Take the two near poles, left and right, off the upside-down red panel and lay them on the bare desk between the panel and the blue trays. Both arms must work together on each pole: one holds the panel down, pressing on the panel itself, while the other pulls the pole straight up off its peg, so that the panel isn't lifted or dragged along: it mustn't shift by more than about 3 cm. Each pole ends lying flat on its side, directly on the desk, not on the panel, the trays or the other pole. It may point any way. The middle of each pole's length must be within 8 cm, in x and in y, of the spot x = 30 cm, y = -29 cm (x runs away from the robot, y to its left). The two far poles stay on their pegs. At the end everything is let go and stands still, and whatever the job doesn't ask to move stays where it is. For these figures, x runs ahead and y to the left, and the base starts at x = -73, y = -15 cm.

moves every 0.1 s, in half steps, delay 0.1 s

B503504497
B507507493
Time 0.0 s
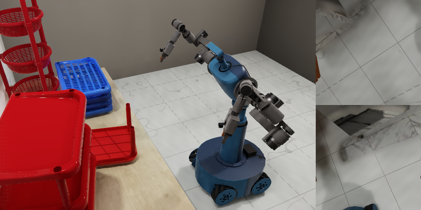C534 R503760781447583480500523597069 L581763547471595488520518596068 E500535

L501504503 B510511491
B513513489
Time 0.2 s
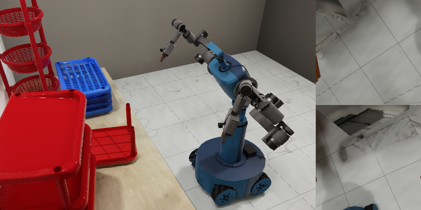C534 R503760781447583481500523597069 L579763546471595488521518596068 E500535

B513514489
B513514488
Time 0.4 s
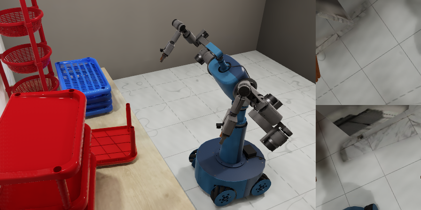C534 R503760780447583481502523597069 L577763545471595489522518596068 E500535

B513514488
B513514488
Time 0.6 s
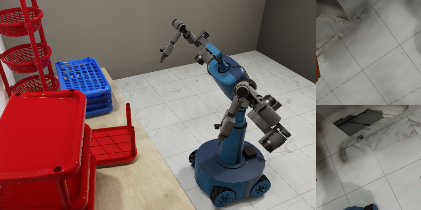C534 R503760780447583482502523597069 L575763544471595489523518596068 E500535

B514514488
B514514488
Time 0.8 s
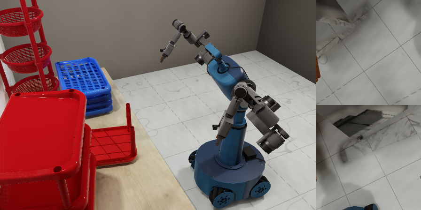C534 R503760780447583482504523597069 L572763542471595489524518595068 E500535

B514514489
B513514489
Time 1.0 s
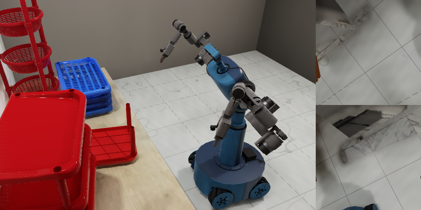C534 R503760779446583483505523597069 L569763541471595490525518595068 E500535

B513514488
B513514488
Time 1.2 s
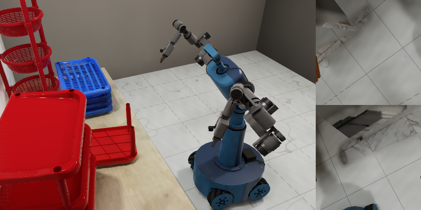C534 R503760778446583484506523597069 L566763540471595490526518595068 E500535

B513514488
B513514488
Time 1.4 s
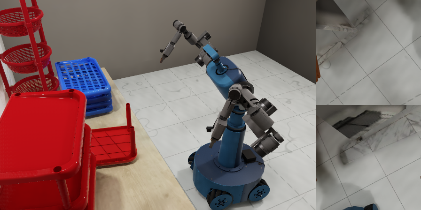C534 R503760778446583484507523597069 L563763538471595490527518595068 E500535

B513514489
B513514489
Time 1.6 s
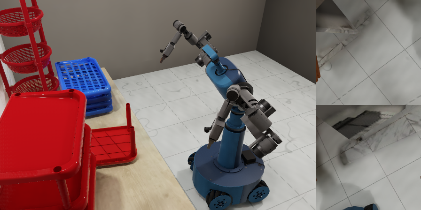C534 R503760777446583485508523597069 L560763537471595491528518594068 E500535

B514514489
B514514488
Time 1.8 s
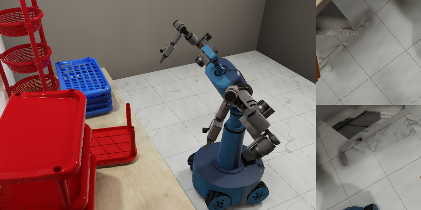C534 R502760776446583486510523597069 L557763536470595491530518594068 E500535

B514514488
B513514488
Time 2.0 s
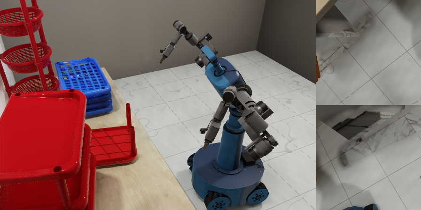C534 R502760776446583486511523597069 L554763534470595492531518593068 E500535

B513514488
B513514488
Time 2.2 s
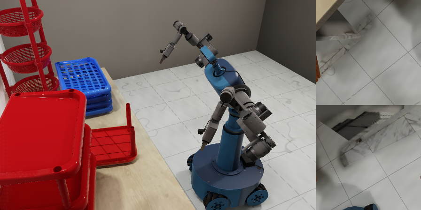C534 R502760776445583487512523597069 L552763534470595492532518593068 E500535

B513514488
B513514488
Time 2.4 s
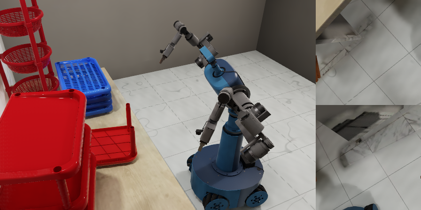C534 R502760775445583488513523596069 L549763532470595492533518593068 E500535

B513514489
B513514489
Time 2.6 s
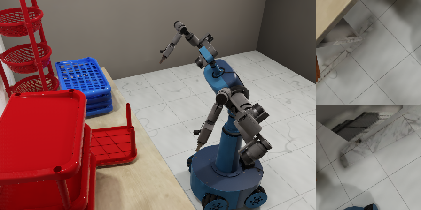C534 R502760775445583488514523596069 L546763531470595493534518592068 E500535

B513514488
B513514488
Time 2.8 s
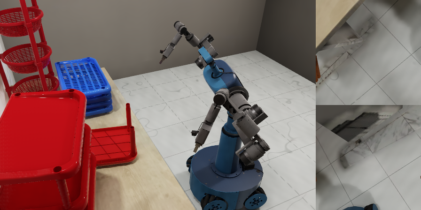C534 R502760774445583489515523596069 L542763530470595493535518592068 E500535

B514514488
B514514488
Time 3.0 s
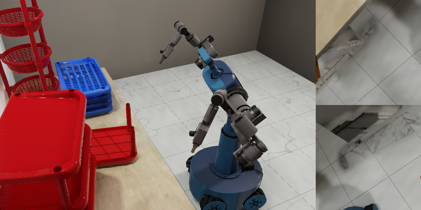C534 R502760773445583490516523596069 L539763529470595493536518591068 E500535

B514515489
B513515489
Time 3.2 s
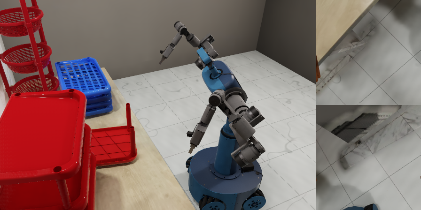C534 R502760773445583490517523596069 L537763528470595494537518591068 E500535

B513515489
B513514488
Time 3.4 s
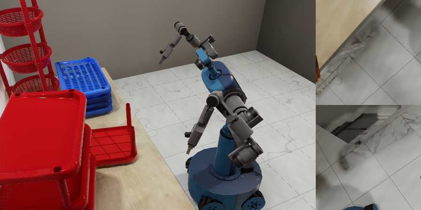C534 R502760772445583491518523596069 L534763527470595494538518591068 E500535

B513514488
B513514488
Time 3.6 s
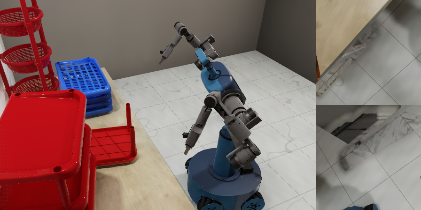C534 R502760772444583491519523595069 L531763526470595494539518590068 E500535

B513514488
B513514488
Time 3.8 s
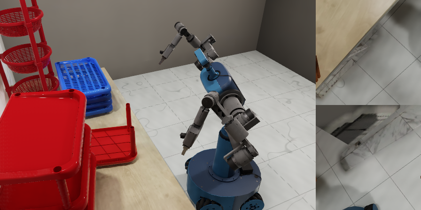C534 R502760771444583492521523595069 L528763526470595495540518590068 E500535

B513514488
B513514488
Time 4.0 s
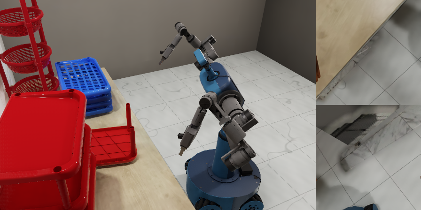C534 R502760771444583493522523595069 L525763525470595495541518589068 E500535

B513514489
B513514489
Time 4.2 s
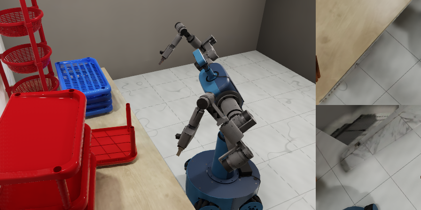C534 R502760770444583494523523595069 L521763524469595496543518589068 E500535

B513514489
B513514488
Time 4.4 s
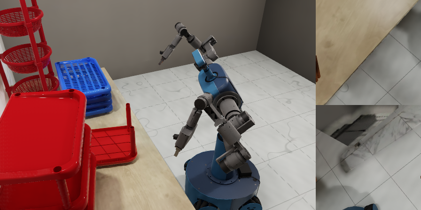C534 R501760770444583494524523594069 L519763523469595496543518588068 E500535

B513514488
B514514488
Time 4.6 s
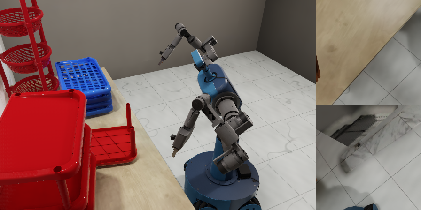C534 R501760769444583495525523594069 L516763522469595496544518588068 E500535

B514515488
B513515489
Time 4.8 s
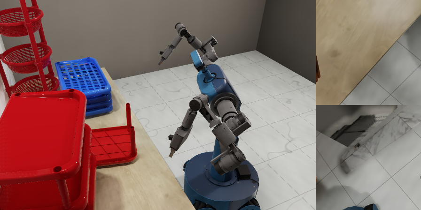C534 R501760769444583495526523594069 L513763522469595497546518587068 E500535

B513515488
B513514488
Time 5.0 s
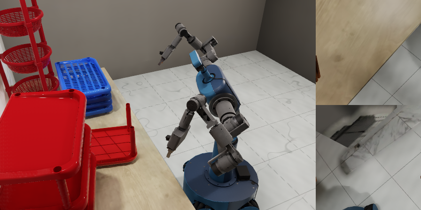C534 R501760768444583496528523593069 L509763521469595497547518587068 E500535

B513514488
B513514488
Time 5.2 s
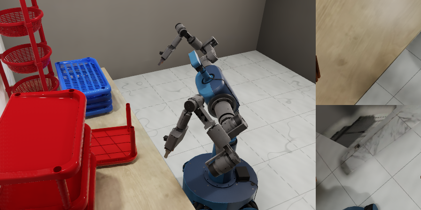C534 R501760767444583497528523593069 L507763520469595497548518586068 E500535

B513514489
B513514489
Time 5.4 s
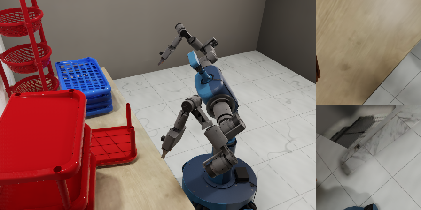C534 R501760767444583497530523593069 L504763520469595498549518586068 E500535

B513514488
B513514488
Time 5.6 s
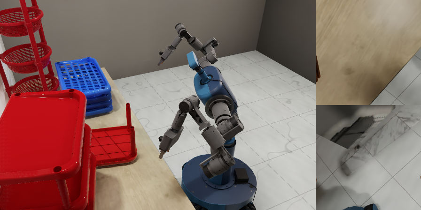C534 R500760766444583498531523592069 L501763519469595498550518585068 E500535

B513515488
B513515488
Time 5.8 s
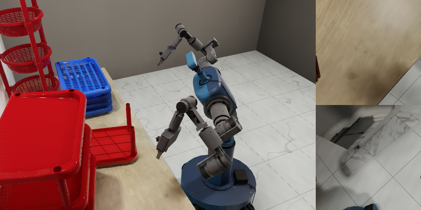C534 R500760766444583499532523592069 L497763519469595498551518584068 E500535

B513515488
B513514489
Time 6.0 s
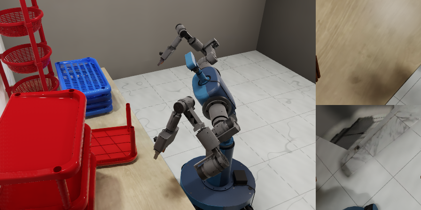C534 R500760765444583499533523592069 L494763518469595499552518584068 E500535

B513514489
B513514489
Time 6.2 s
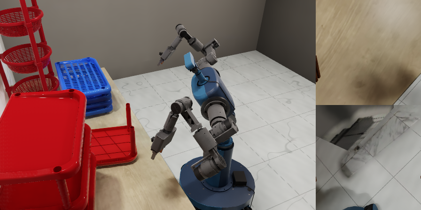C534 R500760765444583500534523591069 L491763518469595499553518583068 E500535

B513514488
B513514488
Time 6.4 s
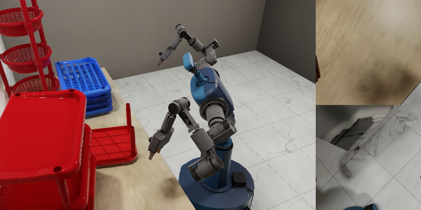C534 R500760764444583501535523591069 L488763518469595499553518583068 E500535

B513514488
B513515488
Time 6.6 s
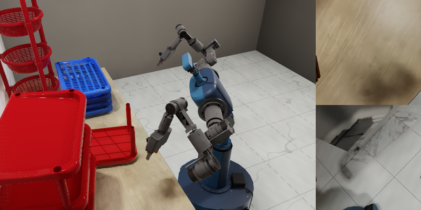C534 R499760764444583501536523590069 L485763517469595500554518582068 E500535

B513515488
B513515488
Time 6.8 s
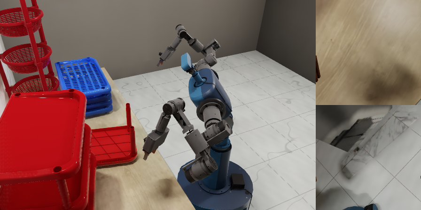C534 R499760763444583502537523590069 L482763517469595500555518581068 E500535

B513514489
B513514489
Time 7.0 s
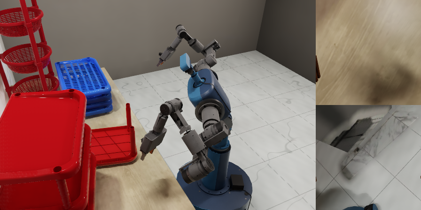C534 R499760763444583503538523590069 L479763517469595501556518581068 E500535

B513514489
B513514488
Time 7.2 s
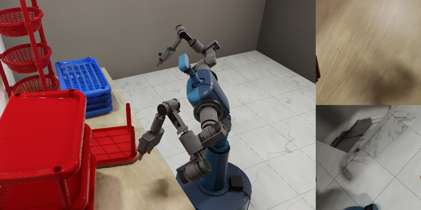C534 R499760762444583503539523589069 L476763516469595501557518580068 E500535

B513515488
B513515488
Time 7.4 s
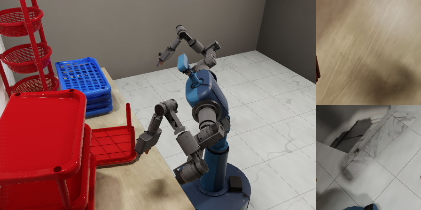C534 R499760762444583504540523589069 L473763516469595501558518579068 E500535

B513515488
B513514488
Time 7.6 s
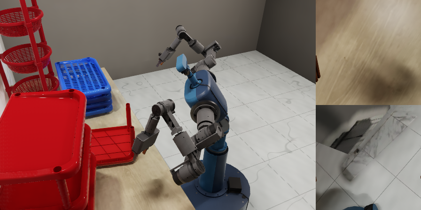C534 R498760761444583505542523588069 L469763516469595502559518578068 E500535

B513514489
B513514488
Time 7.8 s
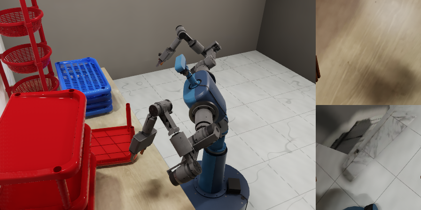C534 R498760761444583505542523588069 L466763516469595502560518578068 E500535

B513514488
B513515488
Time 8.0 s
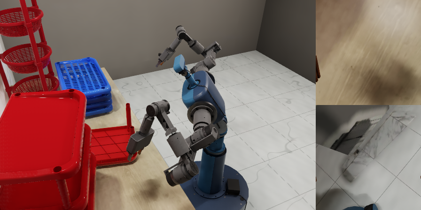C534 R498760760444583506544523587069 L462763516469595502561518577068 E500535

B513515488
B513515489
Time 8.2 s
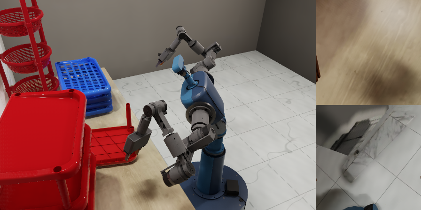C534 R498760760444583507545523586069 L459763516469595503562518576068 E500535

B513514489
B513514489
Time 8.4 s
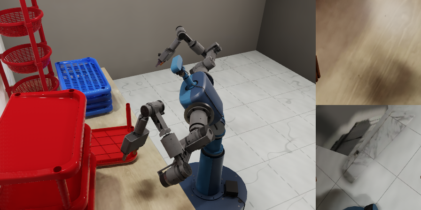C534 R497760759444583507545523586069 L457763516469595503563518576068 E500535

B513514488
B513514488
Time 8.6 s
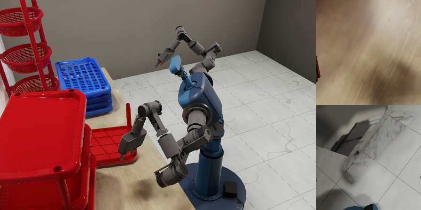C534 R497760759444583508546523586069 L454763516469595503564518575068 E500535

B510511492
B506507495
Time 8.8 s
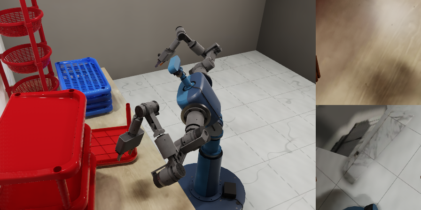C534 R497760758444583509547523585069 L451763516469595504565518574068 E500535

hold
hold
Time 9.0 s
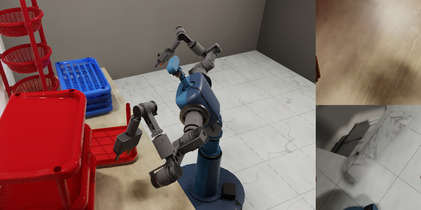C534 R497760758445583509548523585069 L449763516469595504565518574068 E500535

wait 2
R493508475502490500495 L501500506504504501500
R484514450506478499495 L502500510509506502500
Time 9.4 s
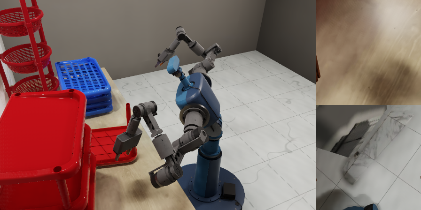C534 R496761757444583508547523585067 L449763516469595505566518573068 E500535

R475520423510466498490 L503500514511510502500
R469524404512458498491 L503500518513512504500
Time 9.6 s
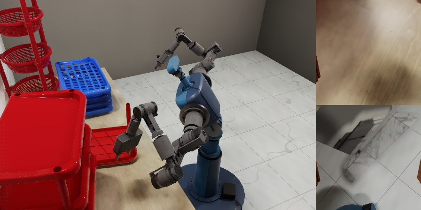C534 R494762751444582505539521590061 L449763517469595509568516572068 E500535

R467528396512454498488 L506500521517514505500
R467528394512454498490 L507500525522518506500
